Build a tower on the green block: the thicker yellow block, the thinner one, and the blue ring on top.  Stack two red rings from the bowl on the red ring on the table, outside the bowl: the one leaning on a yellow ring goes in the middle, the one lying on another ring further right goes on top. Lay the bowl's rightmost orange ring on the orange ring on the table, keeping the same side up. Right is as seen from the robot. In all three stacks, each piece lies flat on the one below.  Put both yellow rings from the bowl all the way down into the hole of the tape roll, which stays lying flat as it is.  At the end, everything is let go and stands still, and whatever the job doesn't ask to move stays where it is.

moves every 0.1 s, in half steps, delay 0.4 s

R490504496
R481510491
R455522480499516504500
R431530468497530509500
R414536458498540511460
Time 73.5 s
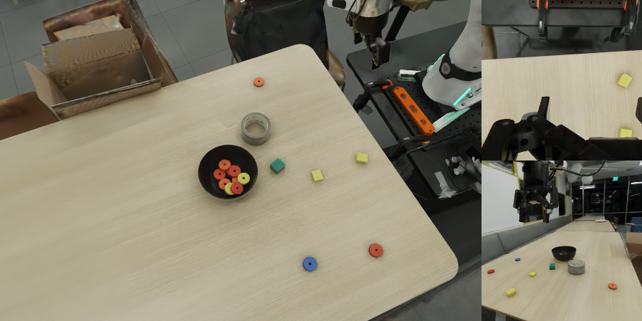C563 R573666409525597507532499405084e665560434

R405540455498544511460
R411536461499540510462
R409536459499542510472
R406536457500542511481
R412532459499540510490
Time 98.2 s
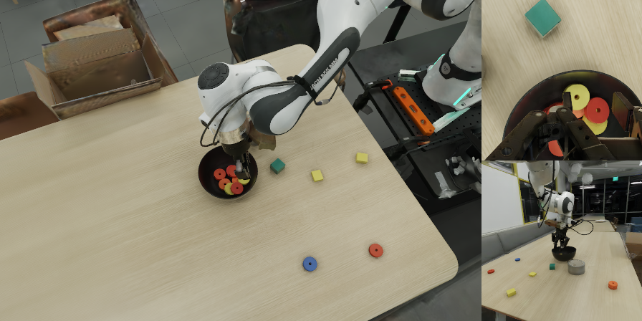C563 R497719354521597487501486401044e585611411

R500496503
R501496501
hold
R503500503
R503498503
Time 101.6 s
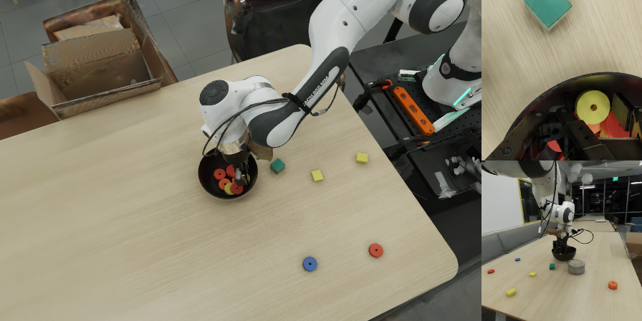C563 R497732355521597488499488401044e583619410

hold
hold
hold
hold
hold
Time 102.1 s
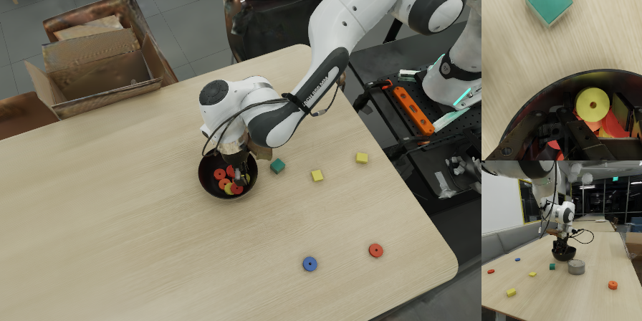C563 R496732355521597487500487401044e583619410

hold
R503498500500500500460
R503498500500500500460
R503498500500500500460
R503498500499500499465
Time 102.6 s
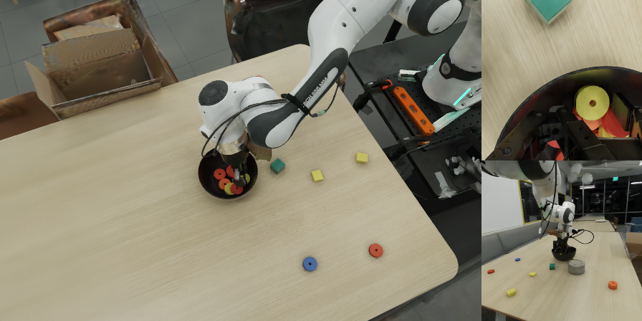C563 R495733355520597487500487401044e583620410

R503498500499500499465
R503498500500500500465
R503500503
R503500503
R503500503
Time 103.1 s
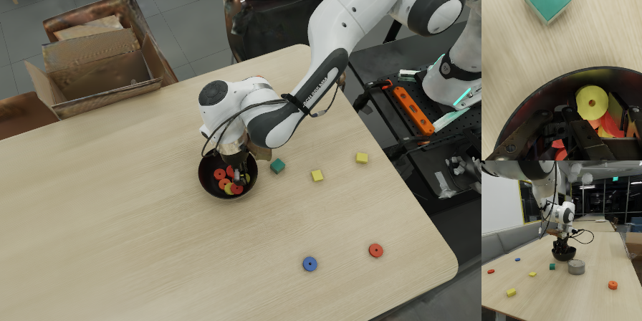C563 R495733355520597487500487401035e583620410

R503500500
R503486500
R503474500
R503446503501502501490
R503420503501506501490
R514398532506514505490
R526388563510522507490
R536412591512526508490
R543438606512526508490
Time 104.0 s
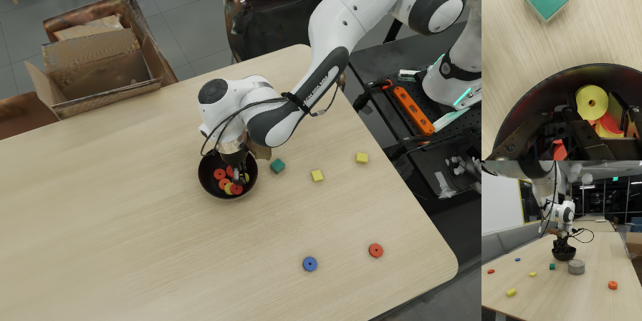C563 R494730354519597486500486401035e583618410

R549466614510524507490
R548484586507520504490
R547490582507520504490
R545490580507520507490
R544488588507522507490
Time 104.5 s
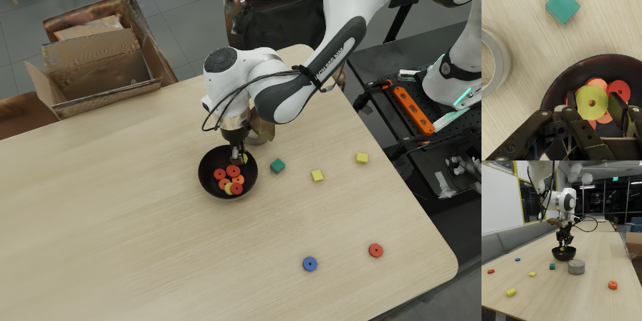C563 R494715365512599489492490401035e589603414

R539486569506518505490
R537484572507518507490
R535484568507520507490
R534486567509520508490
R530486550509516505490
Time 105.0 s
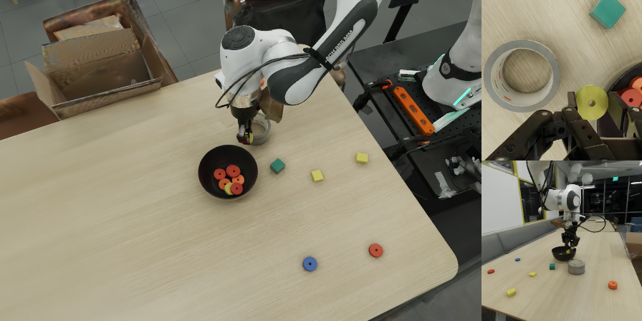C563 R498715381507599493482494402035e594593418

R527498539507514504490
R522506529507512504490
R518514525509512505490
R516516523509510505490
R513510515507508504490
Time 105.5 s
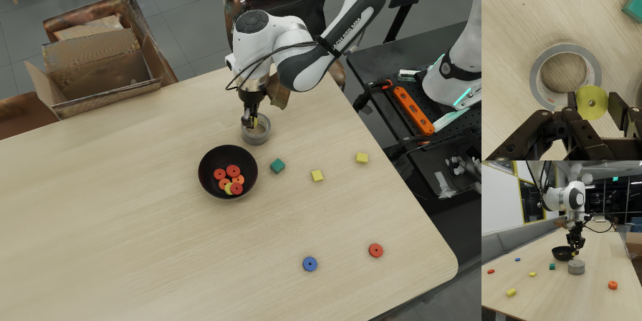C563 R501714393503600496473497404035e598587421

R512508508506506503490
R510508501506504503490
R507512498506504503490
R506516497
R504514496
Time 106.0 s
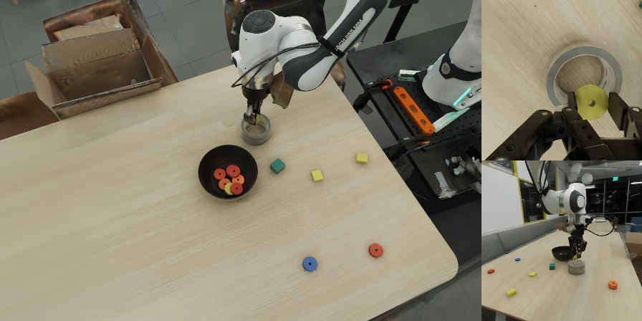C563 R503718398501600498468498405035e599586421

R503512497
R501510496
R498508496
R498506496
R498506496
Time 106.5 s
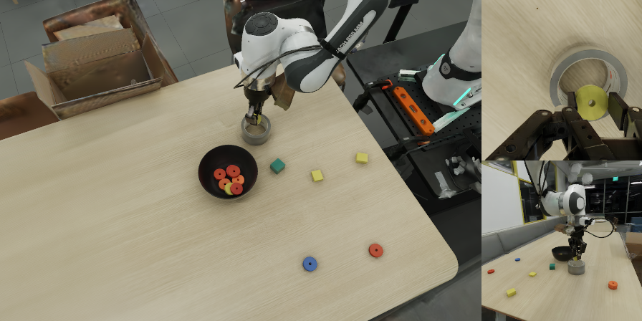C563 R504719399501600498467499406035e599586421

R500506494
R500506494
R500504497
hold
hold
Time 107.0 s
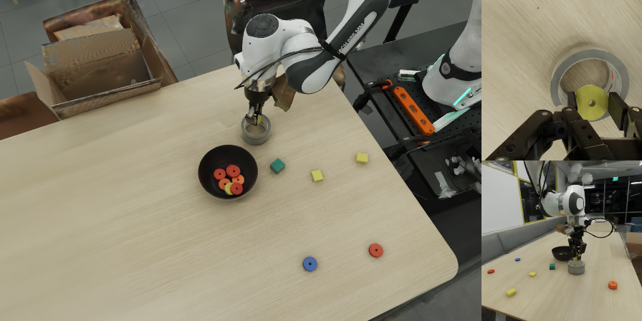C563 R504720399500600500466500406035e599586421

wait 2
R501508499
R501518499
R503518497
R501524499
R501524499
R501524499
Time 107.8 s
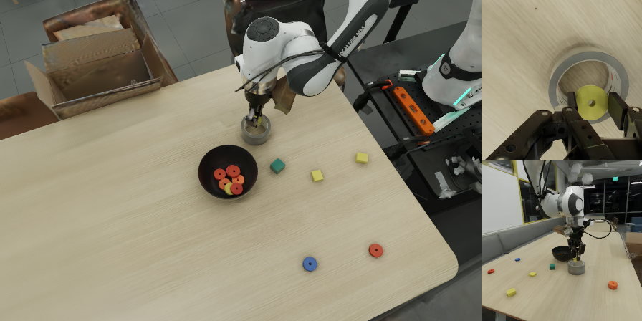C563 R504721398500600501466501406035e599587421

R501518499
R499516499
R499516499
R499516499
R499514499
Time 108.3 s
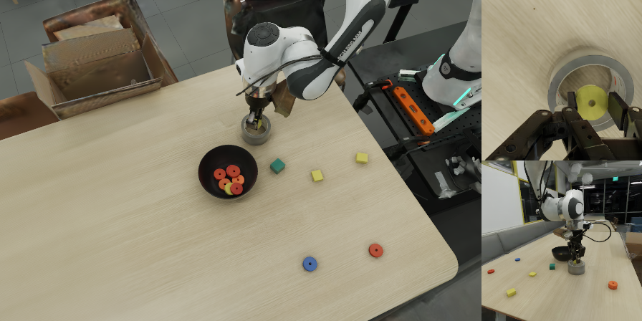C563 R505724398500600500466500406035e597588420

R497510500
R497506500
R496502499
R496502499
R496502499
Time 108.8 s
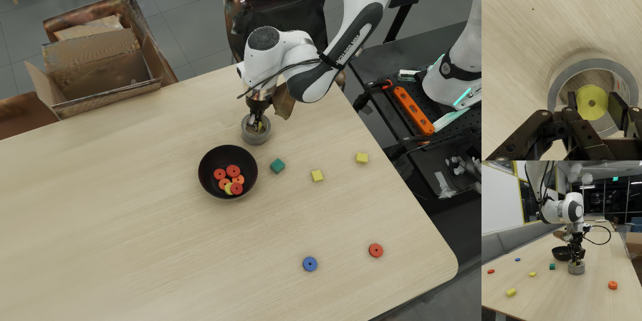C563 R505727398500600500466500406035e596590420

R496502499
R496502499
R496500499
hold
hold
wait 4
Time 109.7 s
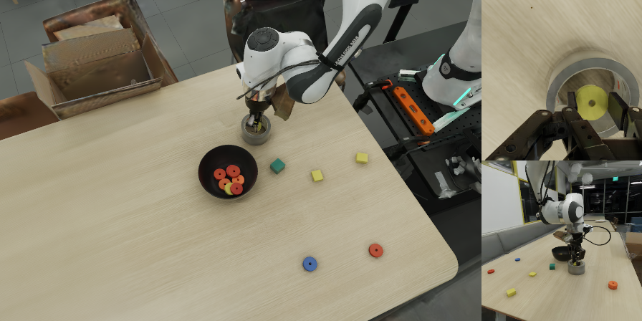C563 R505728398500600500466500406035e596590420

R503500500499498499514
hold
hold
R501500501499498499496
R504502501499498499491
R507504501499498499489
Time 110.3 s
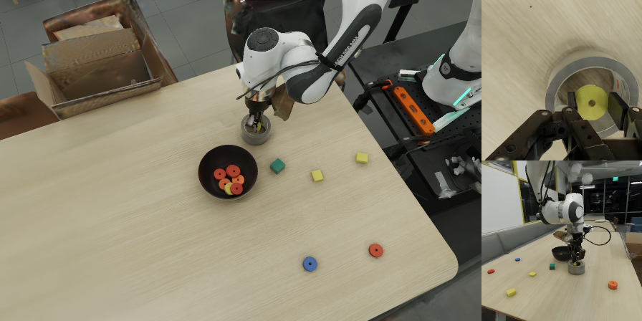C563 R504728398500600500466500406038e596590420

R506502503
R504498501
R503498500
R503498500
R503496500
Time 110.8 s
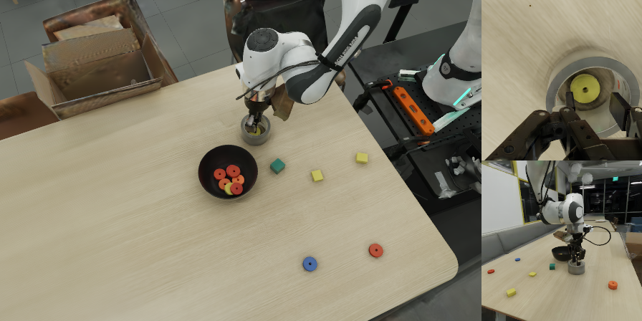C563 R504728398500600500466500406039e596591420

R503498500
R503498500
R503498500
R503498500
R503486500
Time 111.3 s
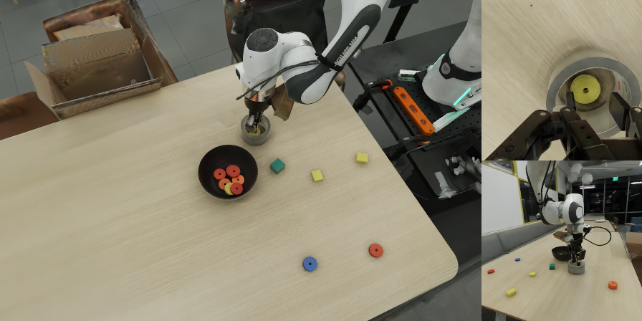C563 R504728398500600500467500406038e596591420

R503472500
R501444499500508503500
R503418497499514504500
R498420470499520504500
R494430445499524504500
R495452435499522504500
R490472420500520503500
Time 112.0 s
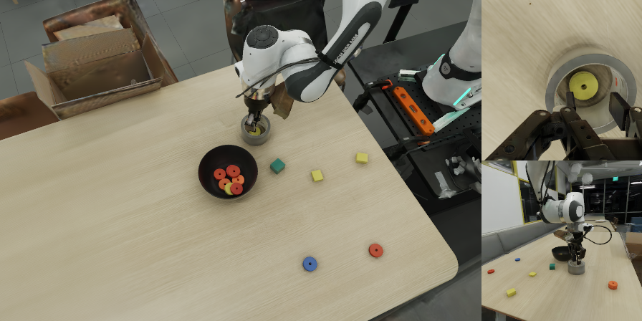C563 R503725398499600499466499406038e596589420

R481486414500522503500
R474492419502522504500
R464496415502522504507
R460500414502522504507
R458504419503522506505
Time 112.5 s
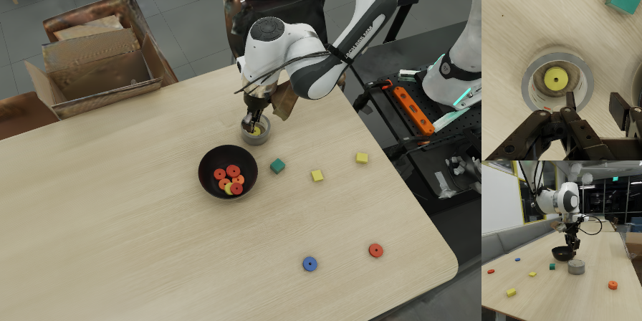C563 R502715390495600497459495409038e601585419

R455506417503522506500
R453506415503524506500
R455506420503522506500
R453506418504522507500
R455508422506522505500
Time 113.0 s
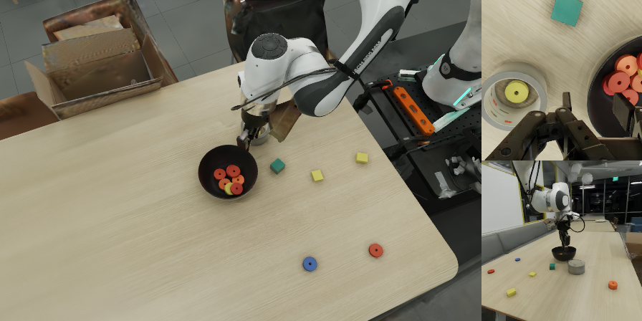C563 R499712372491600495449491414045e600588412

R456508427506520505500
R463508446506516505500
R466518460506514505500
R469526471507514504500
R472530477507514504500
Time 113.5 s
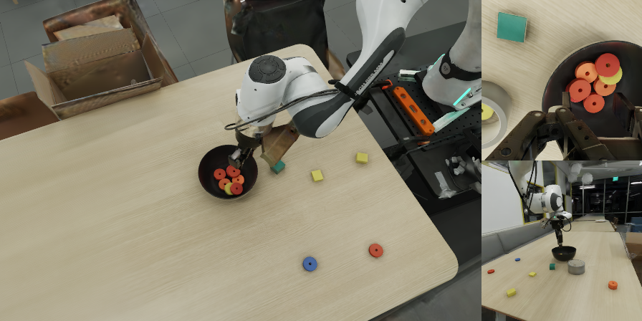C563 R495712359488599495441489420045e598592406

R474530478509514505500
R477524481509510505500
R480522487507508504500
R480522492507506504500
R481522496507506504500
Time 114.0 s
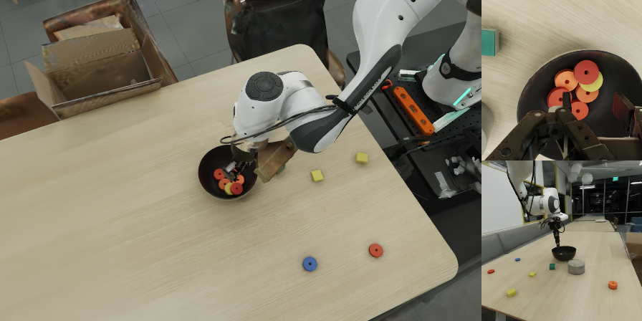C563 R491714350487599495436488424045e597598401

R483524498506506505500
R483520495506506505500
R483516495506504505500
R481510494506504505500
R481506494504504507500
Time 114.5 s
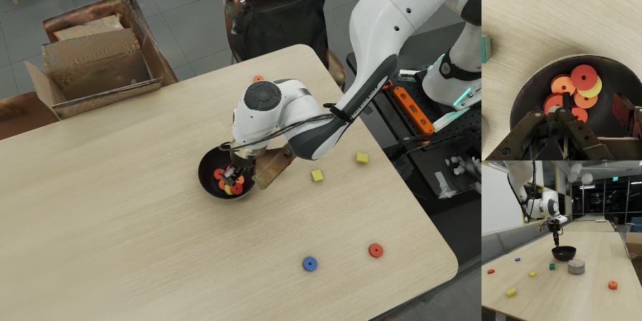C563 R491717349486599496435488425045e595601399

R481506494504504507500
R481506494504504507500
R484506493506504505500
R488506495504502504500
R493504496
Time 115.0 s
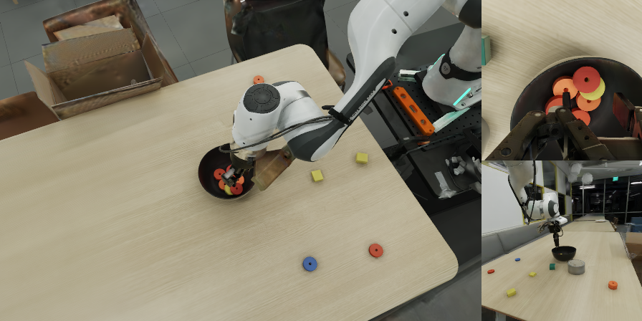C563 R491719349487599496434489426045e595602399

hold
R499498504
R500498506
R503498503
R504498501
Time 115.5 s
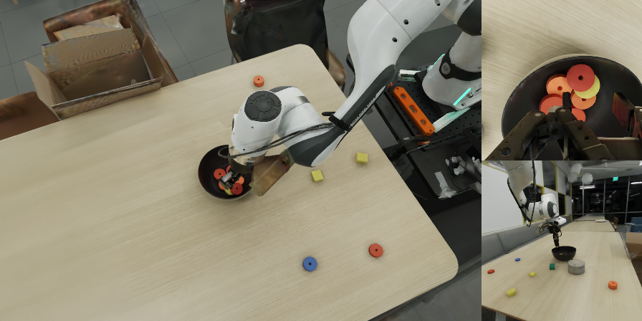C563 R489720348484599499433489426045e595604397

R504498501
R504498501
R504498501
R504498501
R504498501
R506510500497502497500
R507520498496502496500
R508532497493504496500
R507540496493506496500
R505546494493506496500
R504544493494504497500
R501534490493504499500
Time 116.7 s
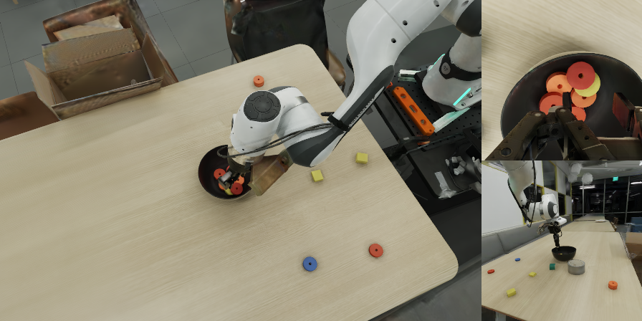C563 R488721348484599499433489427045e594605397

R498528490493504499500
R498524490493504499500
R497520492493504499500
R495514490494504500500
R495512490494502500500
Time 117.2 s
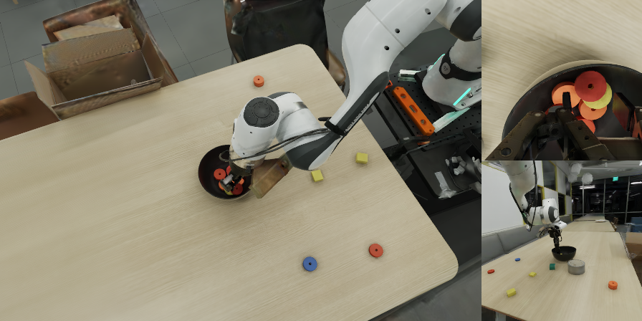C563 R490727349485599499432489427045e593607396

R495508490494502500500
R495508490496502499500
R495512490496502499500
R497516492
R496518493
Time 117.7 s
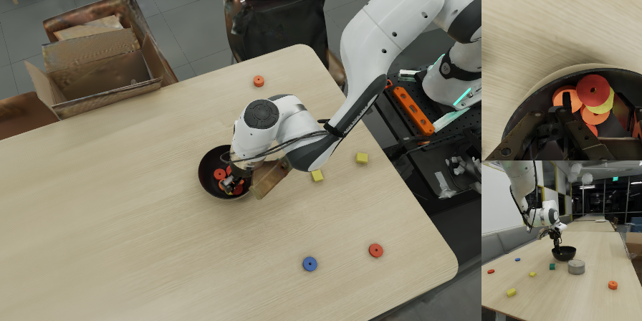C563 R490729349485599499432489428045e593608396

R496520496
R494514495
R494508495
R494504495
R496502496
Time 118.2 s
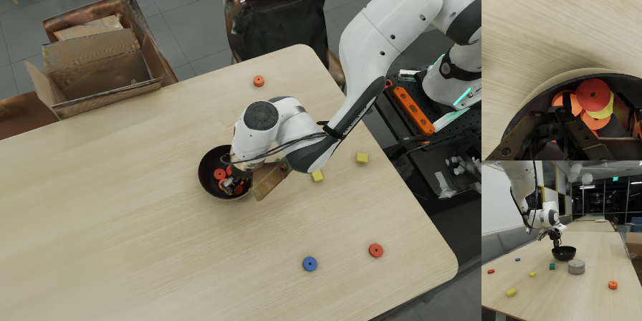C563 R490731348486599498431489428045e592609396

R496502496
R497502497
hold
hold
hold
